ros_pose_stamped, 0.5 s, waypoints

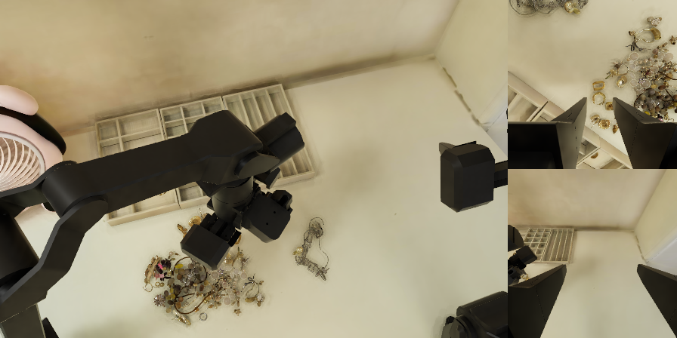R 191 -268 289, 76 15 -64, 20 -98 0, 86. L 202 30 54, -1 2 -100, -81 58 2, 31. Camera -60 16 721, 48 -4 -88, -8 -100 0
right_pose: {position: {x: 0.1912, y: -0.2677, z: 0.2893}, orientation: {x: -0.900, y: -0.090, z: -0.424, w: 0.043}}
right_gripper: {position: 0.0860}
left_pose: {position: {x: 0.2020, y: 0.0299, z: 0.0541}, orientation: {x: 0.456, y: -0.890, z: -0.013, w: 0.000}}
left_gripper: {position: 0.0306}

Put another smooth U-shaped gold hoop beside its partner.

right_pose: {position: {x: 0.1911, y: -0.2676, z: 0.2893}, orientation: {x: -0.900, y: -0.090, z: -0.424, w: 0.043}}
left_pose: {position: {x: 0.1988, y: 0.0263, z: 0.0113}, orientation: {x: 0.453, y: -0.891, z: -0.012, w: -0.001}}
